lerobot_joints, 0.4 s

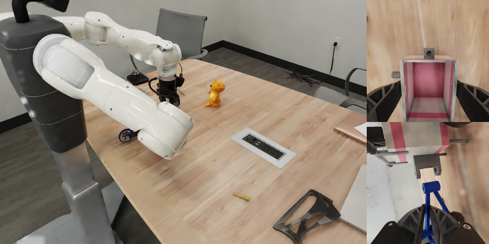R joints -48 -23 -5 -103 133 21 26, 285 -51 70, 23 94 -27, -21 -22 -95, 7. L joints 8 -86 11 -70 -166 30 75, 416 -63 86, 1 0 -100, -14 -99 0, 70. Camera -241 -856 752, 56 59 -58, 72 -69 0
{"right_j1.pos": -48.1, "right_j2.pos": -23.3, "right_j3.pos": -5.4, "right_j4.pos": -102.7, "right_j5.pos": 132.9, "right_j6.pos": 21.1, "right_j7.pos": 25.7, "right_grip.pos": 8, "left_j1.pos": 8.3, "left_j2.pos": -85.8, "left_j3.pos": 11.5, "left_j4.pos": -70.2, "left_j5.pos": -166.2, "left_j6.pos": 29.6, "left_j7.pos": 74.5, "left_grip.pos": 88}

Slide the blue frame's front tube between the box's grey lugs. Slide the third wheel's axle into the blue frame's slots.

{"right_j1.pos": -47.9, "right_j2.pos": -23.6, "right_j3.pos": -5.4, "right_j4.pos": -102.3, "right_j5.pos": 132.9, "right_j6.pos": 21.3, "right_j7.pos": 25.9, "right_grip.pos": 0, "left_j1.pos": 8.3, "left_j2.pos": -85.8, "left_j3.pos": 11.4, "left_j4.pos": -70.2, "left_j5.pos": -166.3, "left_j6.pos": 29.7, "left_j7.pos": 74.5, "left_grip.pos": 35}
